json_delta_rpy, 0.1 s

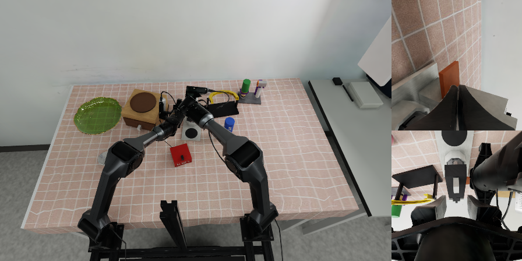R 461 -61 193, 60 -6 -80, 14 99 3, 35. L 551 -16 88, 84 -21 -50, 49 -11 86, 0. Camera -158 -44 950, 55 -3 -83, -6 -100 0

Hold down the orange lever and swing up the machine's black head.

{"right": {"rotation": {"roll": 0.1, "pitch": -0.2, "yaw": 0.0}}}
